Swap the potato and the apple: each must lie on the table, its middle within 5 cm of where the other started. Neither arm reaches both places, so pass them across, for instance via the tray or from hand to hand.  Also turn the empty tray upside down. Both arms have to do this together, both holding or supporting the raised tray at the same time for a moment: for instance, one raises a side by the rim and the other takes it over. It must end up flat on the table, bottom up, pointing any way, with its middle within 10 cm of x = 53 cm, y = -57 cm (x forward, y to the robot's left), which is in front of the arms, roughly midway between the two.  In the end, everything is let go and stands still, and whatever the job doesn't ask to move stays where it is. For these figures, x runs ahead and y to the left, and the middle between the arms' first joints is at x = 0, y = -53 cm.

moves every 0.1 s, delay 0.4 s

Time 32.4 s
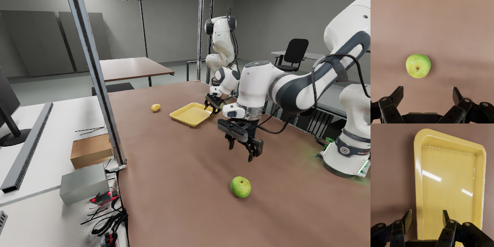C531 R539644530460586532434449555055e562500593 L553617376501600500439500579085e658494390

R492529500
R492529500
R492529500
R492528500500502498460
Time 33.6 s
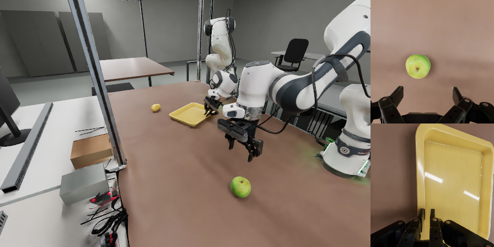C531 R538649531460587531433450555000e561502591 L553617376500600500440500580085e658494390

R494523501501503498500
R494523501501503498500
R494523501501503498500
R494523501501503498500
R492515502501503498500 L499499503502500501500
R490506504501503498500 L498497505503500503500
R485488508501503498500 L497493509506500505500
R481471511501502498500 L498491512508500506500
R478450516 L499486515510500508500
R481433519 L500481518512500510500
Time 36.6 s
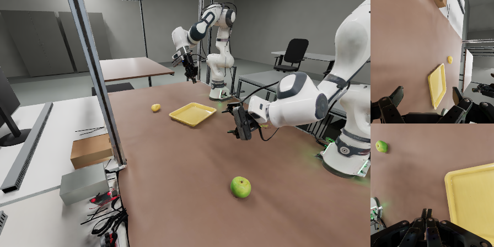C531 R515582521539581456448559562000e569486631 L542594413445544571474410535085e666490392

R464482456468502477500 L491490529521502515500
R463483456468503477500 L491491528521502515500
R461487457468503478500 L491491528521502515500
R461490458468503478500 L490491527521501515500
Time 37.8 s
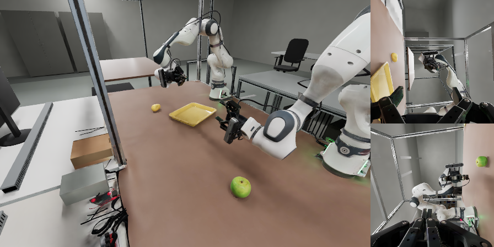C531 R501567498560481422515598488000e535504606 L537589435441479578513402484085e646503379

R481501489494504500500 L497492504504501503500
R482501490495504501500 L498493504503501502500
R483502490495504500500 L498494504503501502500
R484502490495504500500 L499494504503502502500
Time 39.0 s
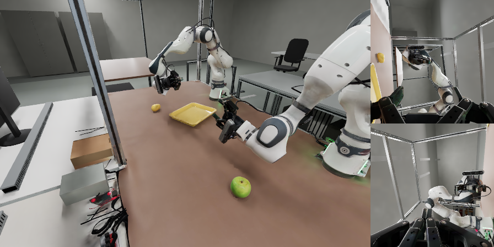C531 R494568492556467425521594474000e527514600 L535587437443470576518405476085e642507377

R502498502
R502498502
R505502503504500503540
R508506505506500506540
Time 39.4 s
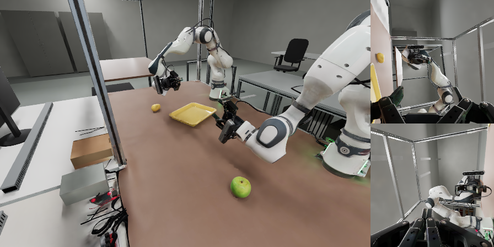C531 R493568492557466425520594473000e526515600 L535587437443470576518405476085e641508377

R514514509513500512540
R521523513519499517540
R528529518524499523528
R533532521527499526517
R536534524528499528506
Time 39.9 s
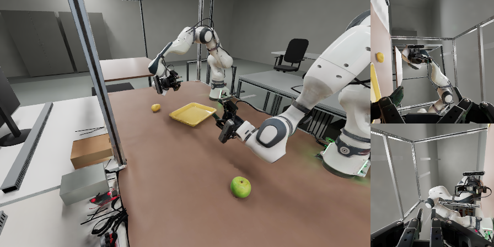C531 R494569492557469424518595476026e527513601 L535587437443469576518405475085e641508377

R537534526528499529500
R536535528528498528500
R535535529529498528500
R533535530529499527500
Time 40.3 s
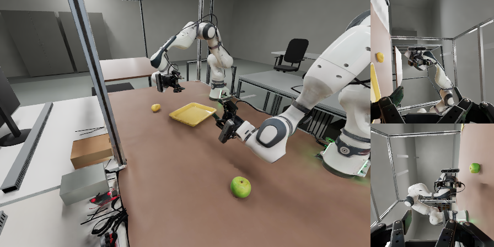C531 R499578495562501421497600499055e535506604 L535587437443469576518405475085e641508377

R531534530529500527500
R530532530528500526500
R529531531528500526500
R528531530527499526500
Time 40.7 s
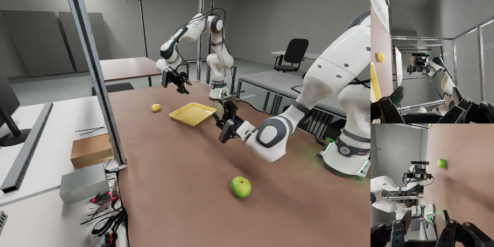C531 R508589499558539429469592526055e548497609 L535587437443469576518405475085e641508377

R527530530527499527500
R526530529526499527500
R525529528526500527500
R524528527525500527500
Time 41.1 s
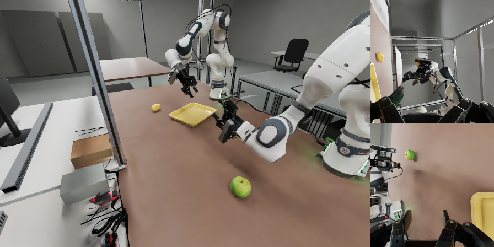C531 R517600505544571446448570549055e558491614 L534587437443469576518405475085e641508377

R523527526524499527500
R522526524523499527500
R521526523523499527500
R520526521522499527500
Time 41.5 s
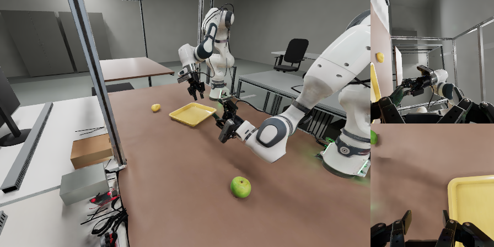C531 R525611512523593472432536564055e565489616 L534586437443470577518405475085e642507377

R520528519523499526500
R519531517524499526500
R517532514524499526500
R510534508521498523500
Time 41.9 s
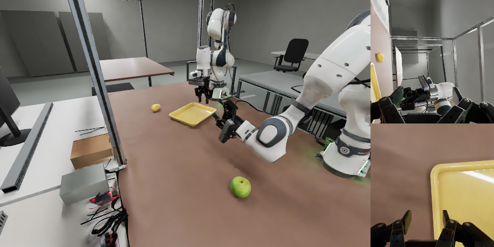C531 R534620520494600502426494567055e568490614 L534586437443470577518405475085e642507377

R504537505518498521500
R494534501512499515500
R488531500507500510500
R486519497503500507500
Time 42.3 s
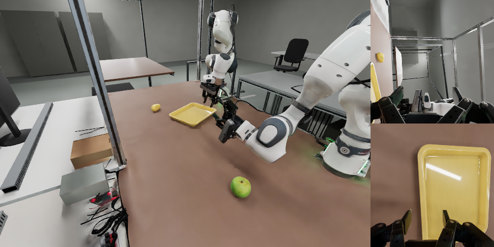C531 R542629528472592525429462560055e569493605 L534586437443470577518405476085e642507377

R486508495501500506500
R488500494500499505500
R489497493499499505500
R489497494500499505500
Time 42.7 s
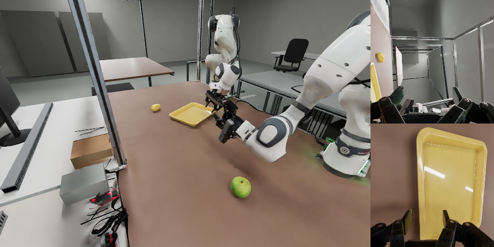C531 R542638530466588533432452556055e569497597 L535587437443470577518405476085e642507377

R489498495500499505500
R492499496500500504500
R496501497
R499502498
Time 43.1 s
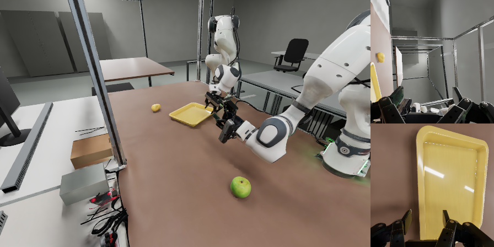C531 R541638529465587533433451556055e568498595 L535587437443470577518405476085e642507377

R501502499
hold
hold
hold
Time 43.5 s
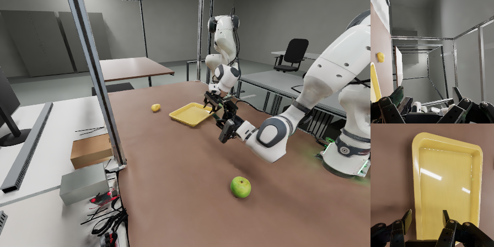C531 R539638529462586533434449556055e568498595 L535587437443470577518405476085e642507377

hold
hold
hold
hold
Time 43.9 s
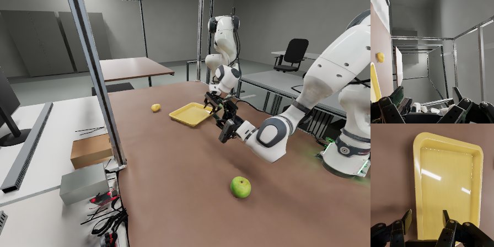C531 R539638528461586534434449556055e568499594 L535587437443470577518405476085e642507377

R500507500
R500514499499499499500
R498523501
R497530501
R494535504
R491537507
R491532508
R492527508
R495520507
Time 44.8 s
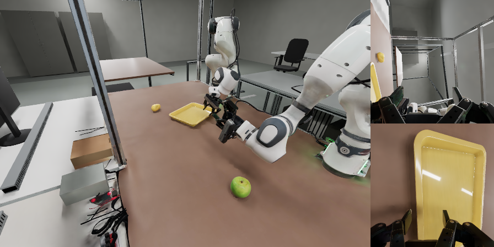C531 R538644529461586534434448555055e568501591 L535587437443470577518405476085e642507377

R496516506
R498510505497500498500
R500507504497500498500
R501505504498500498500
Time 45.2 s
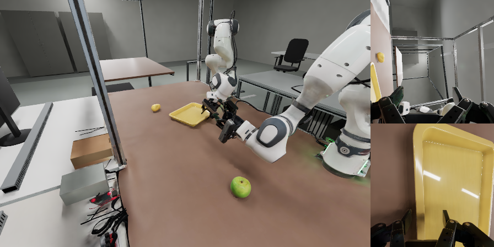C531 R535652531460585534434448554055e566504587 L535587437443470577518405476085e642507377

R502504504
R502504504
R502504504
R502503504
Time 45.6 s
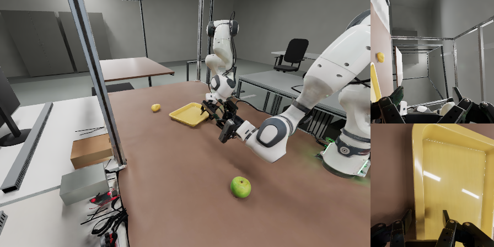C531 R534654531460585534435448555055e566505586 L535587437443470577518405476085e642507377

R501503504
R501503504
R501503504498500498460
R501503504498500498460
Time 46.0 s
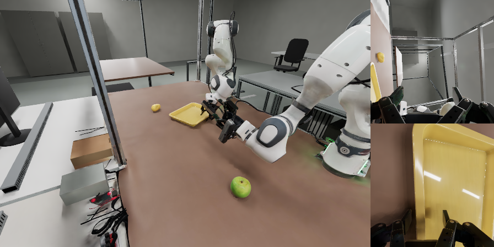C531 R534654531460585533434448555055e565505586 L535587437443470577518405476085e642507377

R501502504498500498460
R501501504499500499463
R501498503500500500477
R502497501500501500483
